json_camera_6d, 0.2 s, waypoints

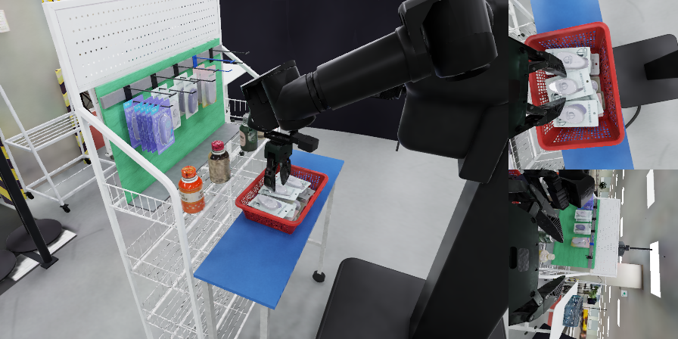R 205 -320 1129, -96 -21 20, 29 -59 76, 89. L 79 60 1135, 1 88 48, -62 39 -69, 54. Camera 618, 0 -84 -54
{"right": {"position": [0.205, -0.320, 1.129], "rotation": [0.037, -0.782, -0.622, 0.290, -0.587, 0.756], "gripper": 0.089}, "left": {"position": [0.079, 0.060, 1.135], "rotation": [0.787, 0.293, -0.543, -0.617, 0.385, -0.686], "gripper": 0.054}}

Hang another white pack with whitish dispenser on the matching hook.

{"right": {"position": [0.205, -0.320, 1.129], "rotation": [0.037, -0.782, -0.622, 0.290, -0.587, 0.756], "gripper": 0.089}, "left": {"position": [0.082, 0.061, 1.138], "rotation": [0.792, 0.293, -0.536, -0.611, 0.394, -0.687], "gripper": 0.023}}
